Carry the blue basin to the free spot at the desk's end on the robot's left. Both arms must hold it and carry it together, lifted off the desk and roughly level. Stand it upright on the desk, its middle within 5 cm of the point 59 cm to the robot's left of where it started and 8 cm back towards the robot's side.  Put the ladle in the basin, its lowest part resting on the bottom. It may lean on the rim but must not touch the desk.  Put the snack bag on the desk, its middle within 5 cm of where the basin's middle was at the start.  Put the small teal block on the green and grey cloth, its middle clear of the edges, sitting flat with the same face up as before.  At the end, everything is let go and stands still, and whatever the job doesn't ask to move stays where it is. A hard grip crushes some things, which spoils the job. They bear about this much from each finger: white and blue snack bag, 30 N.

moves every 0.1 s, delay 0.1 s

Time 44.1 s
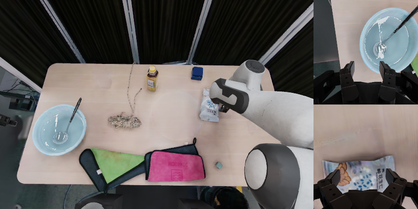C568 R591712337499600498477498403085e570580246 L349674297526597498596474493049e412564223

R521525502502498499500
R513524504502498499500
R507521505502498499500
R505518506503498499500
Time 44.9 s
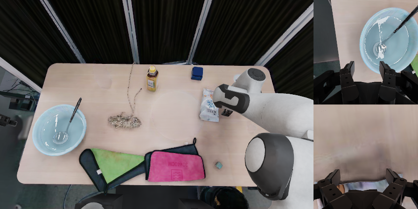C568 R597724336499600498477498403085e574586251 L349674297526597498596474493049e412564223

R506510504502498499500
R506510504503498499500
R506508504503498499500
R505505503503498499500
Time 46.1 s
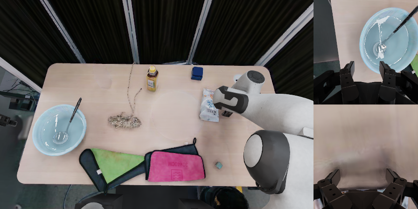C568 R599728337500600499479499402085e574588253 L349674297526597497596474493049e412564223

R497500500
R498500500
hold
hold
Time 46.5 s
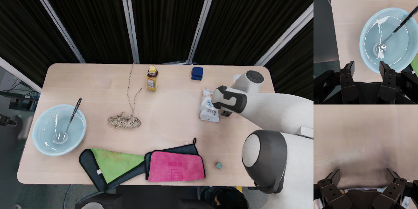C568 R598728337500600500479500402085e574588253 L349674297526597497596474493049e412564223

hold
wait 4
R494499500
R488499502
R483499503
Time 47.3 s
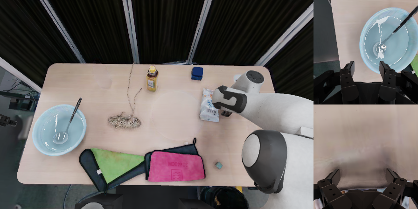C568 R598728337500600500479500402085e573588254 L349674297526597497596474493049e412564223

R481499503500499500500
R481499503500496500500
R482498503500493500500
R479498503500488500500
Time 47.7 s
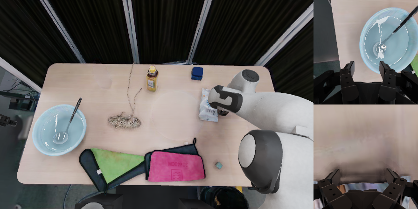C568 R594728339500600500483500402085e572588254 L349674297526597497596474493049e412564223

R475498503500484500500
R469497503500479500500
R464496502500476499500
R459496500500474499500
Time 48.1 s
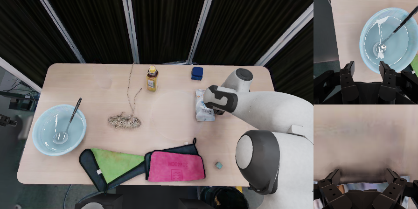C568 R586728340499600500498500400085e570588254 L349674297526597498596474493049e412564223

R456496498500473499500
R456495495500474499500
R458494493500475499500
R460493489500479499500
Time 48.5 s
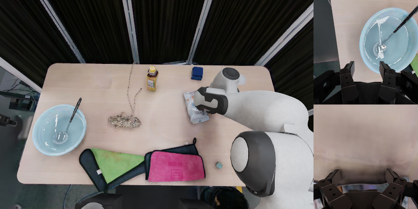C568 R573728341498600500524500403085e567588255 L349674297526597498596474493049e412564223

R461492486500482499500
R461492481501487498500
R463491479501491498500
R473491481500495498500
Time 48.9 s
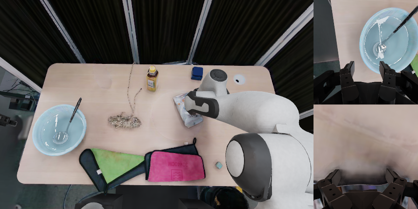C568 R561729339498600500540500408085e564587254 L349674297526597498596474493049e412564223

R477491481
R482491484
R484491485
R485491486
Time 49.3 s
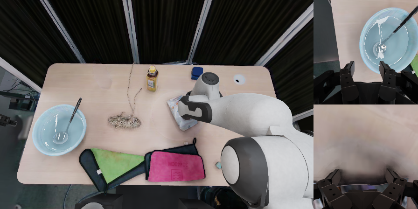C568 R553729335498600499544500410085e561585253 L349674297526597498596474493049e412564223

R488491488
R490492489
R491492490
R491492491
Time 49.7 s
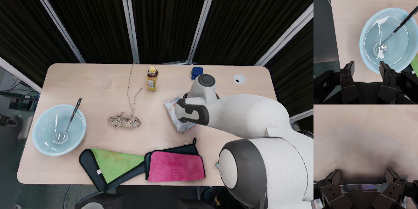C568 R549728333498600499544500410085e559584252 L349674297526597498596474493049e412564223

R491492491
R490492491
R493492492
R495492493
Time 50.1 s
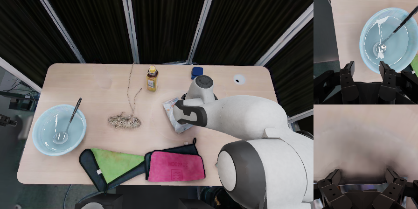C568 R547728331498600499544500410085e558583252 L349674297526597498596474493049e412564223

R498492494
R499493495
R499493496
R500495497
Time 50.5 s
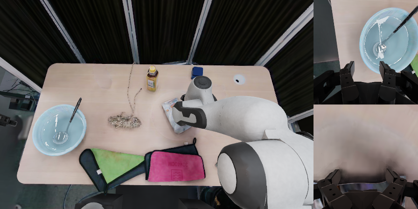C568 R546727330500600499543499410085e558582251 L349674297526597498596474493049e412564223

R501497498
hold
R502501500
R502502501
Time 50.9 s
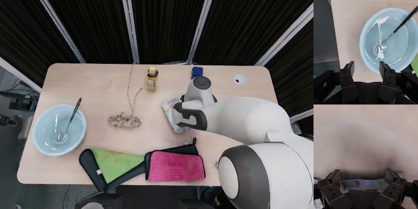C568 R546726329500600500543500410085e558581249 L349674297526597498596474493049e412564223

R501502502
R500502502
R499502502
R499502502
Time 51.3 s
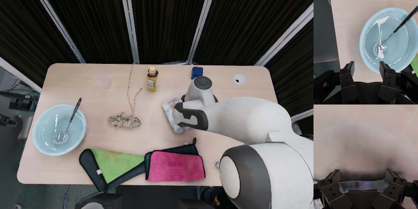C568 R546726329500600500543500410085e558581249 L349674297526597498596474493049e412564223

R499502502
R500502502
R500502502
R505492504
R510482507
R518471505
R524462501
R526462486498497502500
R525466473496495504500
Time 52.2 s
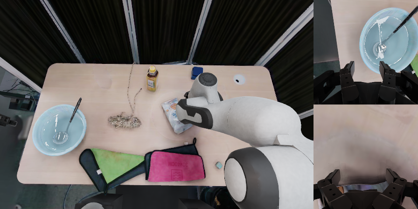C568 R551721332500600501543501410085e560579247 L349674297526597498596474493049e412564223

R521476458495494505500
R518484449495494506500
R515489445495494506500
R514490444495494506500
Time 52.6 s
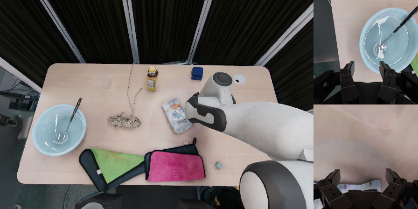C568 R559715325496600498547500412085e564574240 L349674297526597498596474493049e412564223

R514489445496494506474
R515488446496494506474
R515488446496494505477
R515487446496494505486
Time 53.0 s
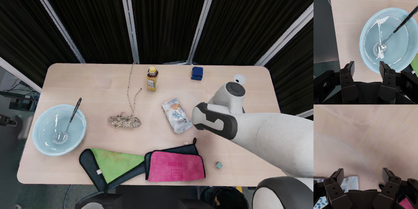C568 R565715311492599494552499415068e565570233 L349674297526597498596474493049e412564223

R514487447496494506495
R513487447497494506500
R514488448497494506500
R514488448497494506500
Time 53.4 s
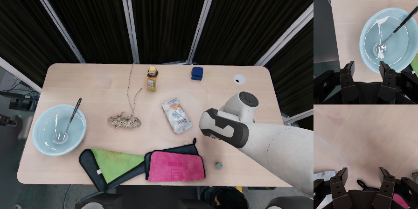C568 R571714298488599489557498418058e565566226 L349674297526597498596474493049e412564223

R514488448497494506500
R514488449497494506500
R514488449497494506500
R514488451497494506500
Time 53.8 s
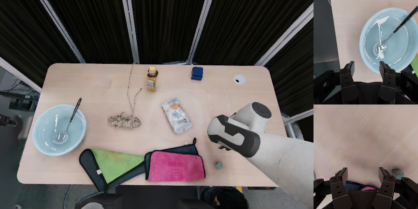C568 R576713284484598485562498422058e565564219 L349674297526597498596474493049e412564223

R509489463498496505500
R507490468499497505500
R505490472499497505500
R504491473499497505500
